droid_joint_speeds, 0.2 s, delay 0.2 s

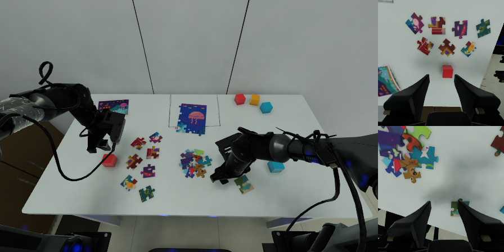R joints 39 97 -46 -2 40 17, 212 -139 44, 1 1 -100, 42 -91 0, 60. L joints -2 96 -66 -1 64 86, 310 288 127, -1 0 -100, -100 -2 1, 56. Camera 9 0 617, 60 1 -80, 0 -100 -1

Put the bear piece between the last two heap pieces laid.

[0.18, 0.33, -0.48, -0.02, 0.16, 0.19, 0.41, 0.00, 0.00, 0.00, 0.00, 0.00, 0.00, 0.44]
